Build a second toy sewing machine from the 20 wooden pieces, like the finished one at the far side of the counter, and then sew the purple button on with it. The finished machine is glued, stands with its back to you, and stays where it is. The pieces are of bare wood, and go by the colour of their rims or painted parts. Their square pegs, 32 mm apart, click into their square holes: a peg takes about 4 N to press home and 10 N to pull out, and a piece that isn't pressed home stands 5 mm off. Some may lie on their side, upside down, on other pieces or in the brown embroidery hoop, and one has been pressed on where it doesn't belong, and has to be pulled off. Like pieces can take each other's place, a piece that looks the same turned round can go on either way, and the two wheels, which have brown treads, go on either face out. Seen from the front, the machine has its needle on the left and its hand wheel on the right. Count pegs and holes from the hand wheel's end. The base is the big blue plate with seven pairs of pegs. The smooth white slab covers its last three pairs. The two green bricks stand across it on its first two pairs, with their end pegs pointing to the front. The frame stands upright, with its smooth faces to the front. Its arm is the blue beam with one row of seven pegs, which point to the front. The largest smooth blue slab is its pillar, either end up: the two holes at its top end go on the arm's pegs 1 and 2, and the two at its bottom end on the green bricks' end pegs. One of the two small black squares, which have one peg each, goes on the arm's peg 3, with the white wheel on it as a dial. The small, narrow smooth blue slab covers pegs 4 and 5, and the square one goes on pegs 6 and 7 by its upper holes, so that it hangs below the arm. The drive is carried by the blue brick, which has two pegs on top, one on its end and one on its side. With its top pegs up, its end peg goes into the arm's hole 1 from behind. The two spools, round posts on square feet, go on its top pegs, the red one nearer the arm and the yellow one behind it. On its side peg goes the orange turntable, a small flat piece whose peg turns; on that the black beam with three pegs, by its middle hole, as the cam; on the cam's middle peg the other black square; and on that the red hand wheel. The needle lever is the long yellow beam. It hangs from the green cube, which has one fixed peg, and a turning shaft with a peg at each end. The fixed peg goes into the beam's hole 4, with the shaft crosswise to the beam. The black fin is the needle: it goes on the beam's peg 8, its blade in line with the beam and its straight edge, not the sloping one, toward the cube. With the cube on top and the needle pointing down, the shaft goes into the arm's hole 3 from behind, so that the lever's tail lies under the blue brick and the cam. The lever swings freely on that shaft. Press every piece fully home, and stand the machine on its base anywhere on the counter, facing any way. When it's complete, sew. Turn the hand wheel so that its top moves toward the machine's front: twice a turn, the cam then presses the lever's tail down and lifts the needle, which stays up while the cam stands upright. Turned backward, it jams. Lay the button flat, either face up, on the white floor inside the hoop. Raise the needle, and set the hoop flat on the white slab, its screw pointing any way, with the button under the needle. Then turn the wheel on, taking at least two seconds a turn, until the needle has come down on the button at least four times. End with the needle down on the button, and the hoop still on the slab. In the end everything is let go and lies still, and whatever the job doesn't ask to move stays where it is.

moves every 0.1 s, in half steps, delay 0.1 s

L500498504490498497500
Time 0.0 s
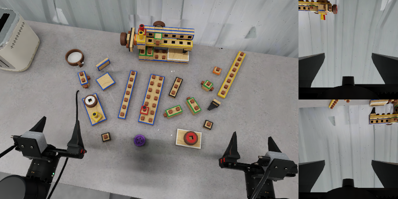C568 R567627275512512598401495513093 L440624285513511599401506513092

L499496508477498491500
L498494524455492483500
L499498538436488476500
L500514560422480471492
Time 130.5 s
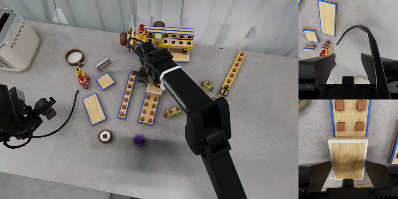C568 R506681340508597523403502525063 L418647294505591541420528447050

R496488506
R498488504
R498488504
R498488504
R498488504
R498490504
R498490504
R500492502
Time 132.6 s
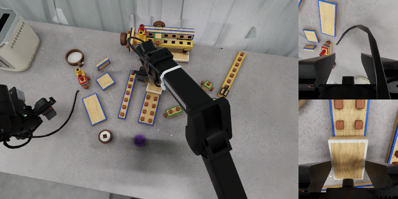C568 R506680340507597524403501524063 L418647294505591541420528447050

R498504502
R498504502
R498504500
R498506500
R498506500
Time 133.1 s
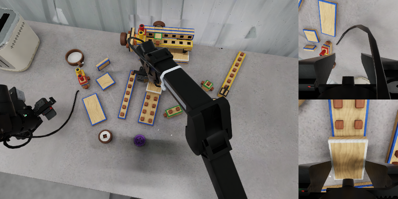C568 R506680340506597525403500524063 L418647294505591541420528447050

R500504500
hold
hold
R502500500
hold
R500502500
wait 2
R500504500
R500504500
R500506500
R500510500
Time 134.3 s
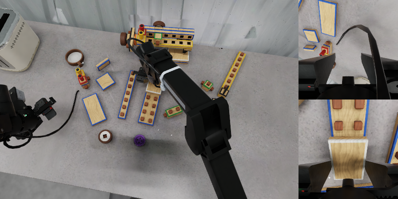C568 R506681340506597524403500524063 L418647294505591541420528447050

R500508500
R502506500
hold
hold
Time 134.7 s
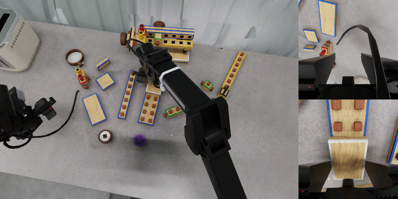C568 R506682340506597524403500524063 L418647294505591541420528447050

R502508496498502500490
R503514492496502500490
R505524484492500499490
R508534475488500499490
R510546467484500497490
R511556457478498497490
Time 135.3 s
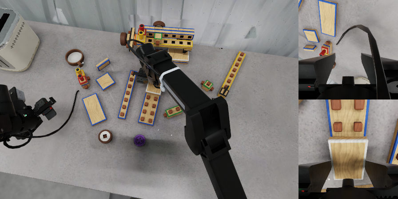C568 R506682340506597525403500524063 L418647294505591541420528447050

R513566451476498498490
R512574443472498496490
R514580439470500496490
R515586431468500496490
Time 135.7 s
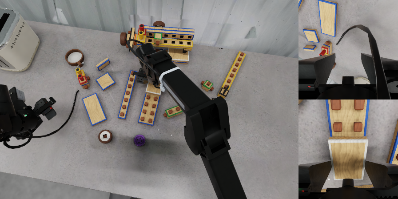C568 R506683340507597524403501524063 L418647294505591541420528447050

R517592427466498496490
R519594423464498496490
R519598417462498495490
R520600414460500495490
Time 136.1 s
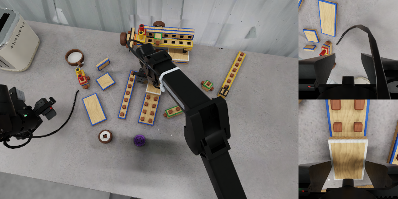C568 R506683340507597525403501524063 L418647294505591541420528447050

R520602410460500495490
R522602408458498495490
R500500500500500500490
R500500500500500500490
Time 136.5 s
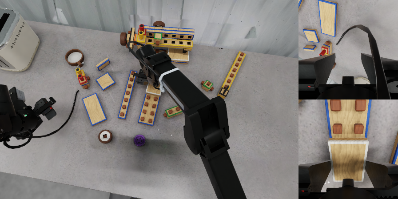C568 R506685340507597524403501524063 L418647294505591541420528447050

R503514490
R507514487494500498490
R503510492
R500500498500500500490
R498496502
